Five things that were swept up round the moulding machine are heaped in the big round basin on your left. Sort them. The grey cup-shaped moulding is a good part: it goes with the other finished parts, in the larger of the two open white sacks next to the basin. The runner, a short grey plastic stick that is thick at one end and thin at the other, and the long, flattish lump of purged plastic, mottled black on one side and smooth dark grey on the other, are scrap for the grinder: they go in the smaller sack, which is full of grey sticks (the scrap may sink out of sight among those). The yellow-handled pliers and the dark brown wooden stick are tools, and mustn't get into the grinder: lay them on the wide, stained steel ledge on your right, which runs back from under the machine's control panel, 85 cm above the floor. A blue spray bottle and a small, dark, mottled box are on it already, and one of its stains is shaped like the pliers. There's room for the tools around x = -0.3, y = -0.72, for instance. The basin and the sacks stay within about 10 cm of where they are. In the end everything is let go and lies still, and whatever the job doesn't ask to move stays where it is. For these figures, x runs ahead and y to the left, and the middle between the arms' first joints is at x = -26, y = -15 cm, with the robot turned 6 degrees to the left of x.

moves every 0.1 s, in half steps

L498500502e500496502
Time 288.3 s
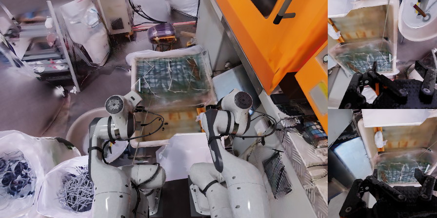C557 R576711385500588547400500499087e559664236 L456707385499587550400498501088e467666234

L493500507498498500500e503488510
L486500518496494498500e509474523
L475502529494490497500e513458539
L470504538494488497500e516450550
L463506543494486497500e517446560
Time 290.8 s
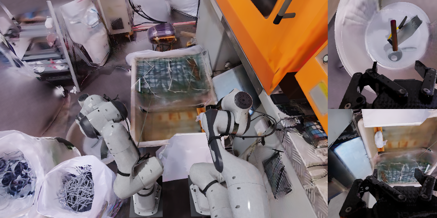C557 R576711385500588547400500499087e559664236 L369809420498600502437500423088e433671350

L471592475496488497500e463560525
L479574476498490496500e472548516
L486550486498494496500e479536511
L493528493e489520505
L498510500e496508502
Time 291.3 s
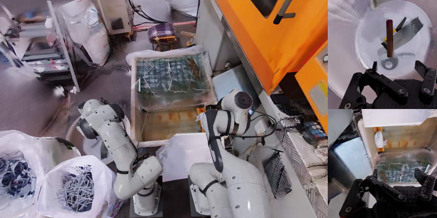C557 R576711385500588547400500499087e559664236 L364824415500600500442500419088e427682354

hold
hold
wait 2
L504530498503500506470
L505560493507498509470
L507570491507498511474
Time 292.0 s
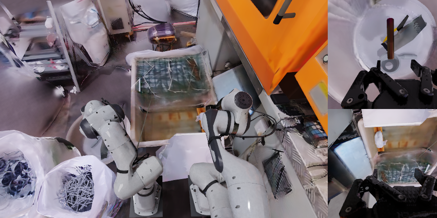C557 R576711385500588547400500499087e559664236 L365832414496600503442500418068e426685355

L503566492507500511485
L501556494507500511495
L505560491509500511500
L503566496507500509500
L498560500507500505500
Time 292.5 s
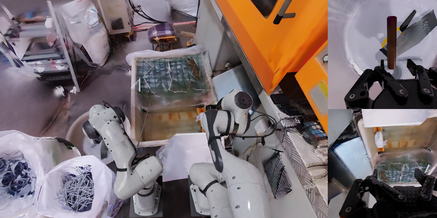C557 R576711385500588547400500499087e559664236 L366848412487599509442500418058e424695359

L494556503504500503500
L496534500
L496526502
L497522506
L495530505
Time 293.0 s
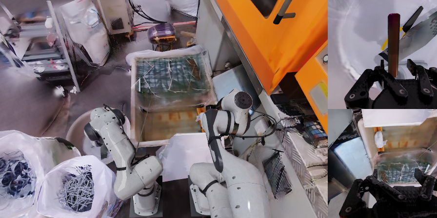C557 R576711385500588547400500499087e559664236 L365857412486599510442500419058e422704360

L495528505
L497518504
L498514504
L498516502
L497516504
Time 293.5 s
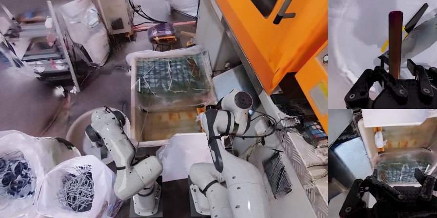C557 R576711385500588547400500499087e559664236 L365861413486599510442500419058e422708360

L496514502
L498510502
L500504502
hold
hold
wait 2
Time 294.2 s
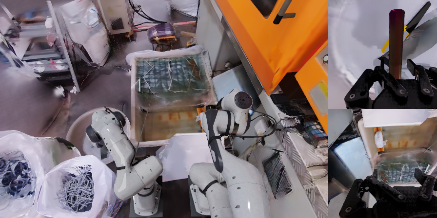C557 R576711385500588547400500499087e559664236 L364863413486598510442500419058e421711360

L500500500500500502460
L500500500500500502460
L500502500500500502460
L500502498500500500460
L498500500500500500467
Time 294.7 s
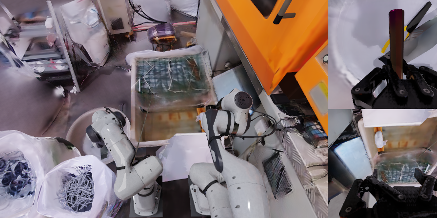C557 R576711385500588547400500499087e559664236 L364863413486598510442500418027e421710360

L498500500500500500473
L500500500500500500473
L500500500500500500473
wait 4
L504450498
L505402495
L513368488498498498490
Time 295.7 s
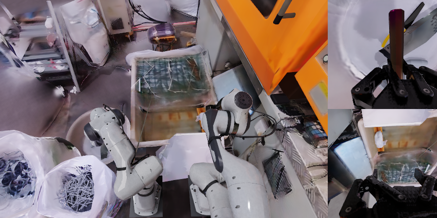C557 R576711385500588547400500499087e559664236 L364851413485598511442500418027e423700359

L518376486495496495490
L523390487495494491490
L525390489495492489490
L529384488492490485490
L533386490490488481490
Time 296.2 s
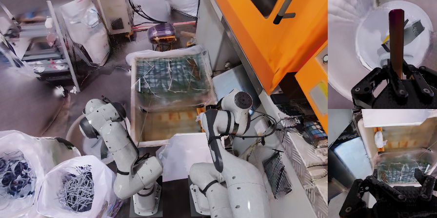C557 R576711385500588547400500499087e559664236 L370821411495600505449502414027e431674351

L537388491487486477490
L535388490487486477490
L537388491487484475490
L537390493487484475490
L537390493487486475490
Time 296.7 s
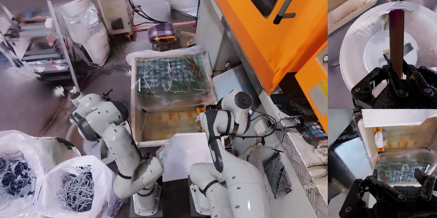C557 R576711385500588547400500499087e559664236 L379791409516599494462501408027e438660342

L537390493489486475490
L524436497494490485490
L506482501
L502514502
L504506503
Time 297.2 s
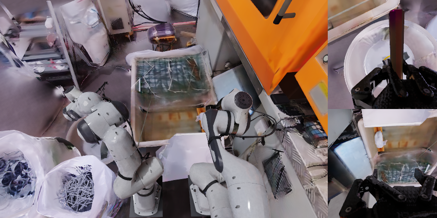C557 R576711385500588547400500499087e559664236 L382781408524597491467499406027e439657339

L504494503
L504498502
hold
hold
hold
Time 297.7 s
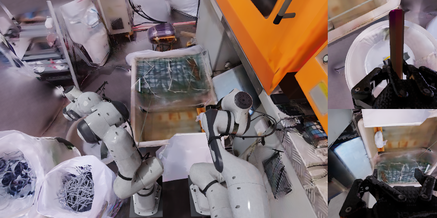C557 R576711385500588547400500499087e559663237 L383780408525597491467500406027e440657339

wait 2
R498500504e500496504
R496498515500498496500e502486514
R489494529499494490500e504470530
R480492549496492484500e506454548
R467492562496488480500e508442566
R451494578495484478500e506438580
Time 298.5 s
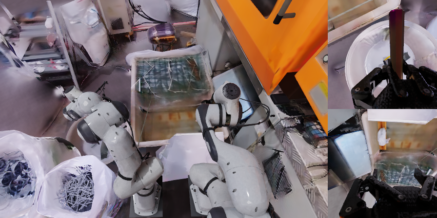C557 R571710396507589545401512491087e560654248 L383780408525597491467500406027e440657339

R430498589495480478500e503436592
R409508598497476478500e501438607
R381518603498470480500e496444619
R355534600498466482500e492452630
R328546595496462486500e485462639
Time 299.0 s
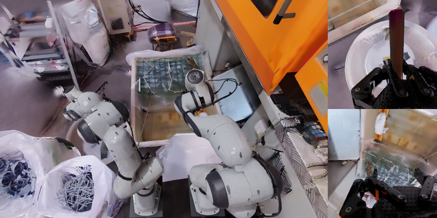C557 R540715420510589545412529463087e559641276 L383780408525597491467500406027e440657339

R302562582497458490500e479474646
R280574563498456496500e471488646
R267584538498454500500e467504643
R258590511495454507500e460516638
R258590485493458511500e456530632
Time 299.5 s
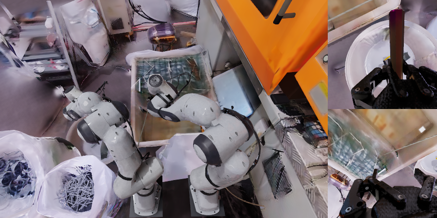C557 R480737429491590542435527429087e552641312 L383780408525597491467500406027e440657339

R266584464492460515500e454540620
R280574444490464519500e457548608
R298568430488468522500e457552596
R319556423488472520500e457554582
R344542424488476520500e460554567
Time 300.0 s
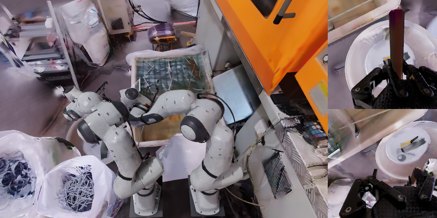C557 R426755411465590526458510410087e540652337 L383780408525597491467500406027e440657339

R373530433490482517500e466548554
R403522443492486515500e475540541
R430514458493490511500e481530528
R461504478497494506500e490518515
R485500494e497506506
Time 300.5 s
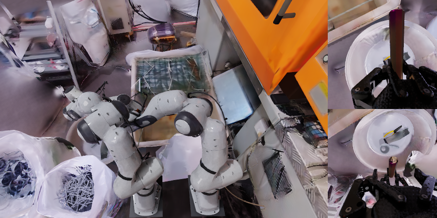C557 R407760400454587517466500406087e534661346 L383780408525597491467500406027e440657339

hold
hold
hold
hold
R482524504500500500474
R471542508500500500474
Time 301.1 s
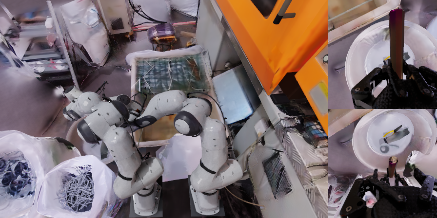C557 R405762400454587517467500406080e533662347 L383780408525597491467500406027e440657339

R463552511500500502476
R479524511500500502486
R489514509
R491516505
R486526502
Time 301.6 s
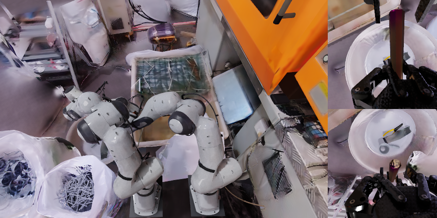C557 R400770402453587516467500406061e528669350 L383780408525597491467500406027e440657339

R487522506
R491514507
R493510505
R492512503
R490512503
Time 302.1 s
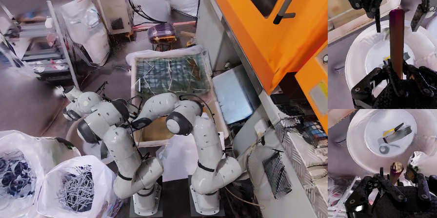C557 R398774403453587516467500406061e525672351 L383780408525597491467500406027e440657339

R490514503
R494508503
R498502502
hold
hold
hold
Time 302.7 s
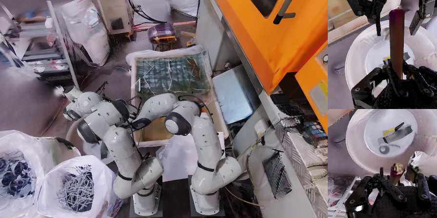C557 R397775403453587516467500406061e524674352 L383780408525597491467500406027e440657339

R500500500500502500460
R502500500500502500460
R500500500500500500460
R500500500500500500460
R500500502500500500460
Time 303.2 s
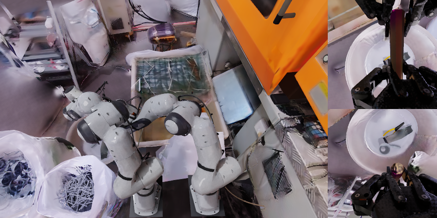C557 R397775403453587517466500406029e524673352 L383780408525597492467500406027e440657339

R500500500500500500469
R500500500500500500473
R500500500500500500473
R500500500500500500473
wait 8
L500498500500502500532
L500498500500502500532
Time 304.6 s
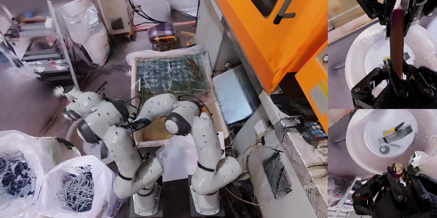C557 R397775403453587517466500406027e524673352 L383780408525596491466500406032e440657339

L500500500500500500532
L498500502500498502522
L500502502500500502512
hold
hold
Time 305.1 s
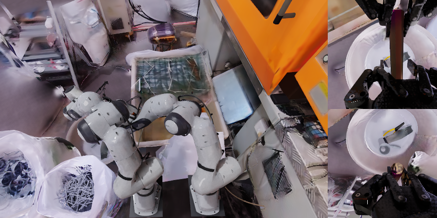C557 R397775403453587517466500406027e524673352 L383780408524597491466500406059e440657339

hold
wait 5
L471476510
L442454521
L424440525
L431446526
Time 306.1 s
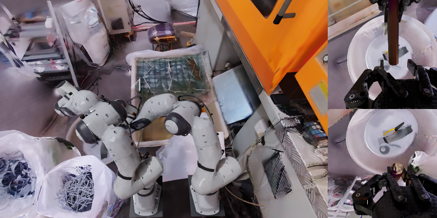C557 R397775403453587517466500406027e524673352 L371771412524597492467500406059e436660340

L435450528
L433446526
L459468513
L487492506
L506508503
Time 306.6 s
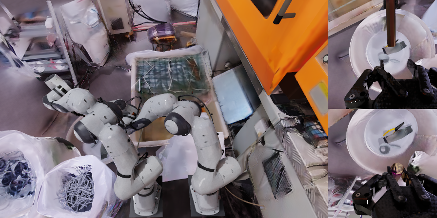C557 R397775403453587517466500406027e524673351 L361763416524597491466500406059e430666343

L502502504
hold
hold
R505496507502500498490e502498500
R519482526503502496490e507488495
R539458554509508491490e517474488
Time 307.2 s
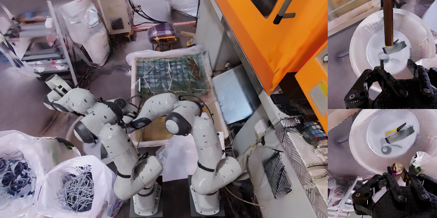C557 R398774405454587518466501406027e525673351 L361763416524597491466500406059e431666343

R562434579513512488490e526460479
R582414597514516484490e533450472
R608394610516520482490e538442463
R633370617518524480490e545436452
R657346612519530478490e551432439
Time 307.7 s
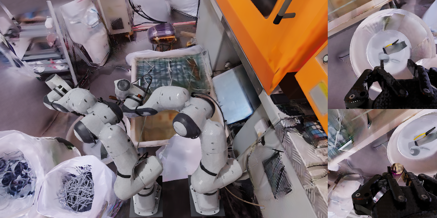C557 R427744435474588539450522416027e536657341 L361763416524597491466500406059e431666343

R683326601519534478490e554432429
R706308584517540478490e556434417
R729294559516544480490e557438403
R743284523514546482490e555446391
R754278483512548484490e554456379
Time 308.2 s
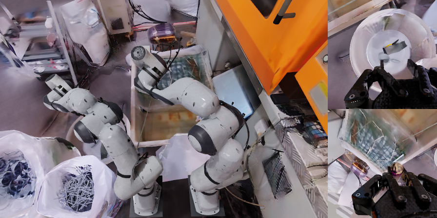C557 R487690451510583556429545446027e550642316 L361763416524597491466500406059e431666343

R759284439509550489490e549468371
R753296395507552493490e542480364
R744310356508552497490e531496357
R728332317506552503490e525510356
R706360288505550509490e517524357
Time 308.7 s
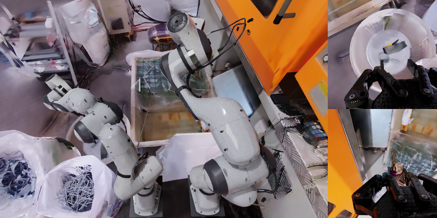C557 R546642421537578551415550485027e559639283 L361763416524597491466500406059e431666343

R679388265504546514490e510538362
R649418250502542516490e502550369
R618446244502538518490e493560378
R590474247502532520490e489568389
R566496260505528522490e484574399
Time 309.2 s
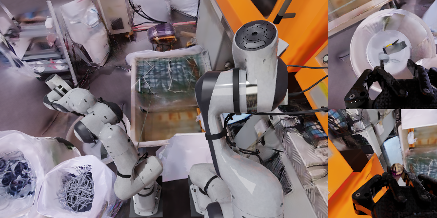C557 R585622348541584537409534524027e558654247 L361763416524597491466500406059e431666343

R543516275505524524490e481576412
R524530298505520522490e479576426
R511538321504516520490e476572438
R502542349504512518490e478566450
R497542375504508516490e481558462
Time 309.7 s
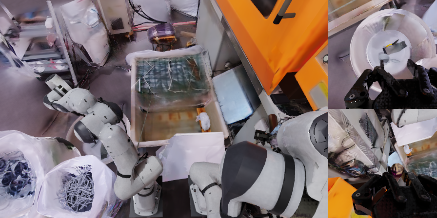C557 R588631299531589535409516539027e553673230 L361763416524597491466500406059e431666343

R495536406503506512490e484546472
R494528436503504508490e490534481
R498516466e493518491
R503506490e498504498
R504500502
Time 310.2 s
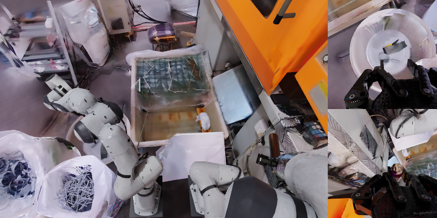C557 R587636286527589536410511541027e551680226 L361763416524597491466500406059e431666343

R504498503
R504498502
R504498502
R504498500
hold
hold
